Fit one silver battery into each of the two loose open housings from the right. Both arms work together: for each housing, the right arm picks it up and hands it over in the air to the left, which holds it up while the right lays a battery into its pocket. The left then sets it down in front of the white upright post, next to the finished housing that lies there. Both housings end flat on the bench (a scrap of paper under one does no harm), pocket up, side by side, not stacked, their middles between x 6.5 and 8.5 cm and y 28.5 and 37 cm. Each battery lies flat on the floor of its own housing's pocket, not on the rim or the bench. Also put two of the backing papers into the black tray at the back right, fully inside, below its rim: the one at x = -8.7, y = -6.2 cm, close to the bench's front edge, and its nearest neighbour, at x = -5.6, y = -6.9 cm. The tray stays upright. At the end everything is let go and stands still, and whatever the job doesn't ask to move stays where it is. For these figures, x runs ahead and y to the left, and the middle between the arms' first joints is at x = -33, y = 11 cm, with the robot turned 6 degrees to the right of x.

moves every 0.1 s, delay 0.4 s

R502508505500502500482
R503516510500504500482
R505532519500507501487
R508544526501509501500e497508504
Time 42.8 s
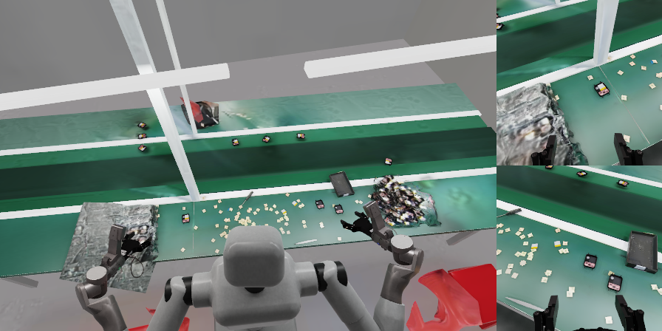C556 R597776370462560571588499548070e595767253 L379776352522558578596501472070e404759231

R507551530501510502500e497512508
R507555531500511502500
R507555533500511502500
R506554533500511502500
R506547529501509502500
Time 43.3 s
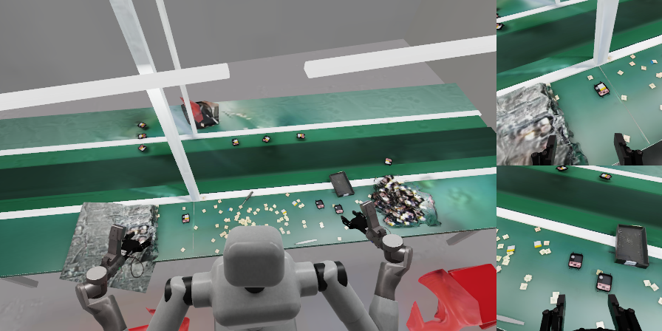C556 R601790379471559576593498537052e594770255 L379776352522558578596501472070e404759231

R504540525501508502500
R504528518500506501500
R501519513500504501500
R501509507
R499504502
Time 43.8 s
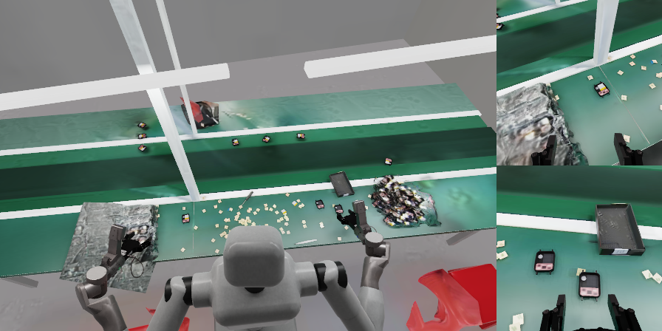C556 R606815394486558580598499518052e591780264 L379776352522558578596501472070e404759231

hold
hold
R499507505
R498513509
R497515509
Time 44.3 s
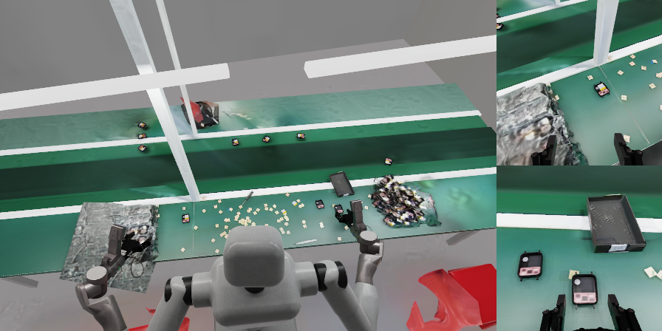C556 R607822398489558581599500513052e589784268 L379776352522558578596501472070e404759231

R498513508
R499511505
R500509502
R500505500500500500478
R500503500500500500478
R499502500500500500485
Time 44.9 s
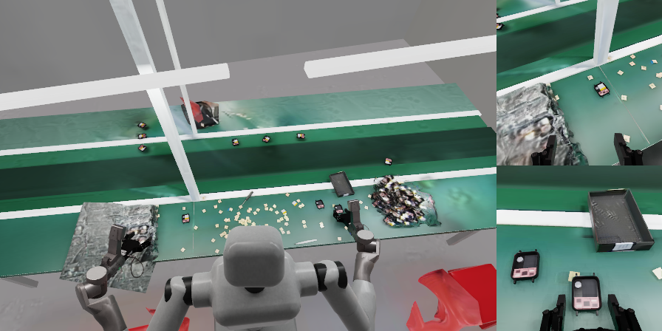C556 R606828401489558581599500513052e589786271 L379776352522558578596501472070e404759231

R499502499500500500493
R499502499499500500493
R499502499499500500493
R500502499
R500502499
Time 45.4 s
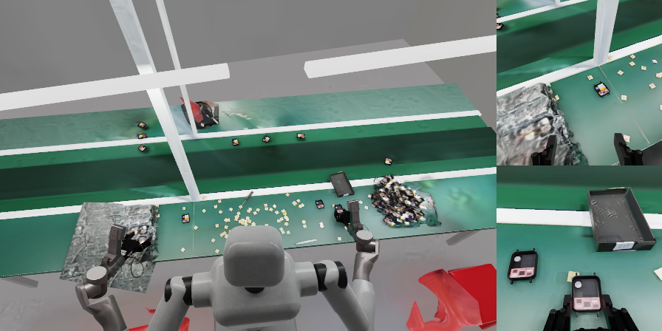C556 R607829402490557581599499513038e589786271 L379776352522558578596501472070e404759231

hold
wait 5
R498493499 L511504504500503500481
R497484499 L521507508500507499481
R480478498500491500490 L541513515501513499488
R463475497502483500490 L556518520501517499500
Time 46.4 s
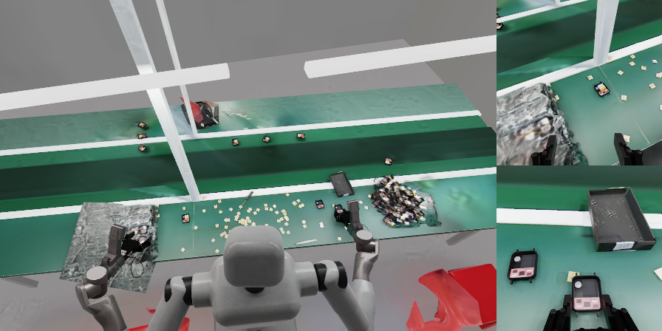C556 R607829402490557581599500513038e590786271 L379776352522558578596501472070e404759232

R447482495501477499490 L566521523501520498500
R438489493501474499490 L567522524501521498500
R434492492501472500490 L567522524501521498500e467496523
R434493492500473500490 L568522523501521498500e462495531
R434493493501473499490 L568522522501521498500
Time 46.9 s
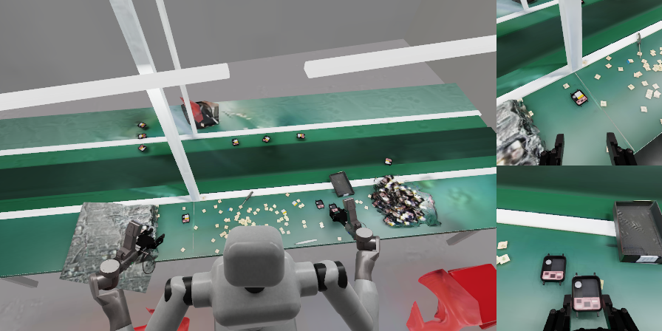C556 R593822400473558577595501532038e594783271 L400783359540557572588500452052e399759236

R433491494502472499490 L567522522501521498500
R433491493501472500490 L566523522500521498500
R434491494501472500490 L566523521500521498500
R435491495501472500490 L565524521500521499500
R435490495502473499490 L562525521501521500500
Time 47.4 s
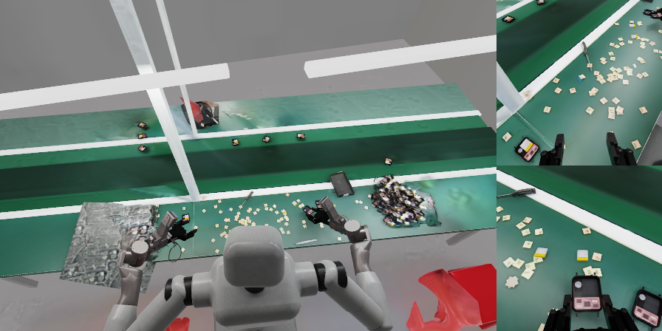C556 R562820396443558558572501569038e602778278 L430792370562554557568499427052e384757250

R435489496503473500490 L569526526502523500500e524573573
R434489496502472501490 L583526533502526498500e541587583
R441489499502476501490 L591521534503528498500e549576590
R447488500502479501490 L587517531503526498500e551555587
R462490500502485501490e487497540 L560507522502517498500
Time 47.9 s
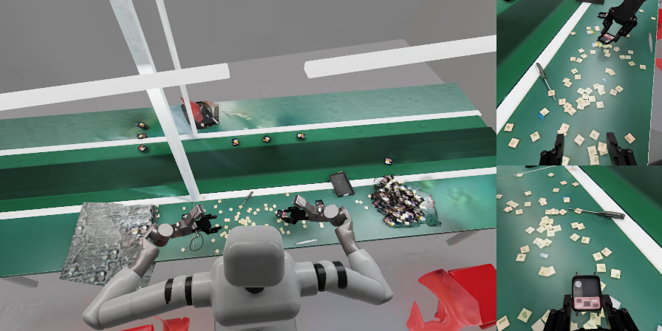C556 R525817391421558520526501597038e606779302 L458804378578552535542498409052e373758284

R473492502502490501490e495491530 L531504514501509499500
R490496503502496499490 L512503507501504500500
R497497503 L505501502
R500497501
R500497501
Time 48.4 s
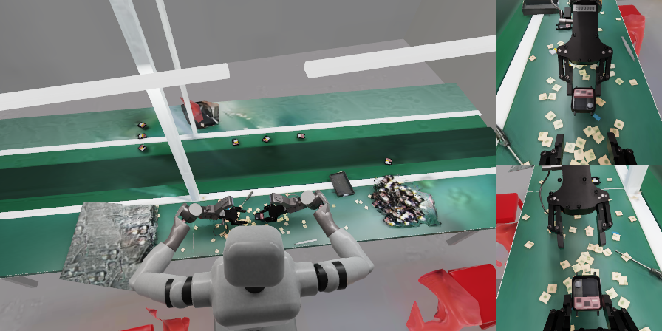C556 R503815389418558494493501600038e598782322 L488812388587549509510500401052e388781309

R500497501
R500498501
R500498501
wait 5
L508501501
L515502502
L519503501
L518504502499500499500
L511502501499500499477
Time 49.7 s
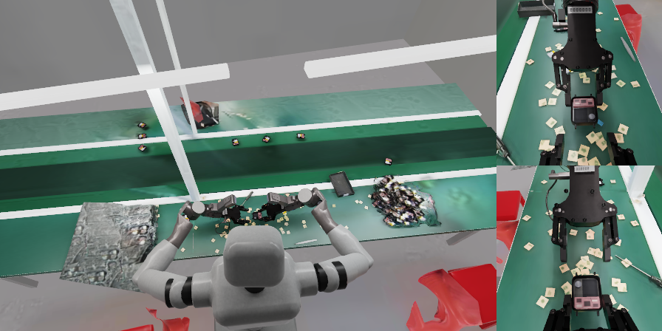C556 R502814390419558494493500600038e599780325 L491813389587549508509500400052e391782313

L503501501500500500477
L499501501500500500485
L499501500500500500493
L499501500500500500493
L499501500500500500493
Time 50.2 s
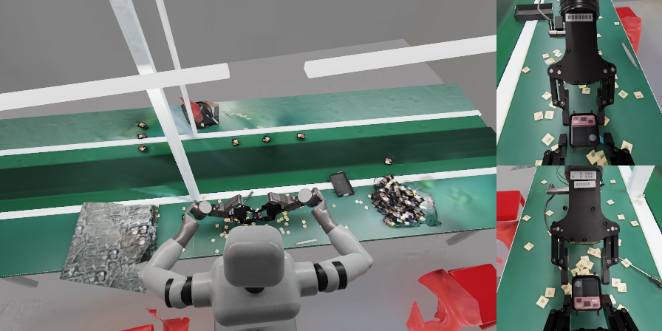C556 R502814390419558494493499600038e599780325 L497814389587548507508500400041e395784315

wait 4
R500500500499500500514
R500500500500500500510
R500500500500500500507
hold
hold
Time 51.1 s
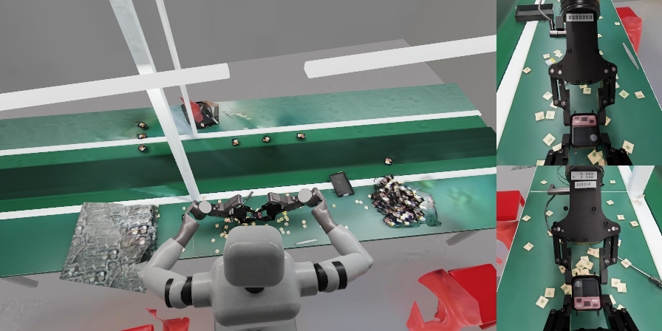C556 R502814390419558494493500600039e599780325 L497814389588548507508500400037e395784315

hold
R510501501
R521501502
R531504506500510500480
R535507509500519501480e530483468
R533513505499526501487e530483456
R531516505499530500500
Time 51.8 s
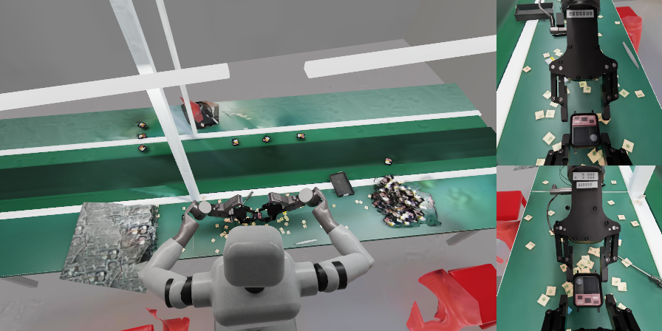C556 R505814390419558494492499600047e601779322 L497814389587548507508500400037e395784315

R527516501499531501500
R527516501499532501500
R526517500499532501500
R524516500499532502500
R521513501498528503500e476519456
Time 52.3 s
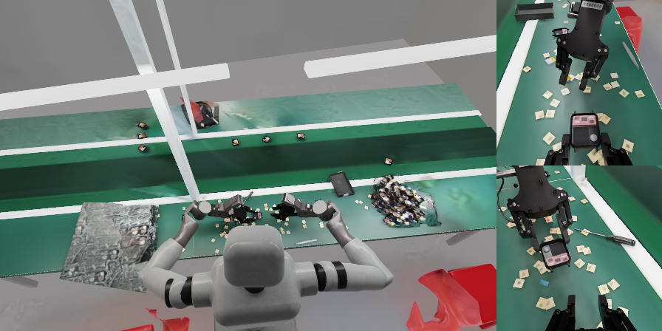C556 R519817397422555529534498594028e609774307 L497814389587548507508500400037e395784315

R518511501499525503500e472520463
R513506502500519502500
R507505499499512501500
R504502500500505500500
hold
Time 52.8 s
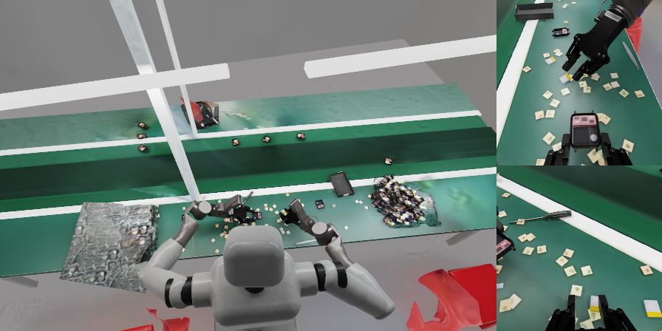C556 R534824400451554569581499559028e605778285 L497814389587548507508500400037e395784315

hold
hold
hold
R497504505500497500500
R493507509500494501500
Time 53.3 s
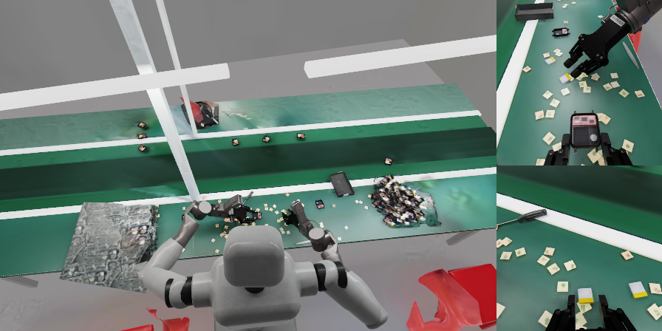C556 R536825400458554573586499550028e600782280 L497814389587548507508500400037e395784315

R495508510500495500500
R497508508500496499500
R498508504
R500507502
R500505500500500500482
R500503499500500500482
R500503499499500500488
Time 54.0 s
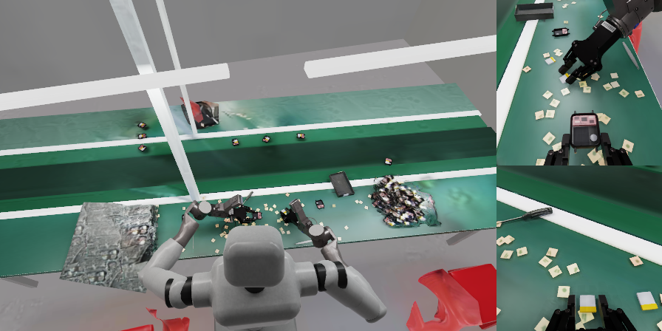C556 R534828403452553570582500557028e600783284 L497814389587548507508500400037e395784315

R500502499499500500495
R500502499499500500495
R500502499499500500495
R500502499499500500505
R500502499
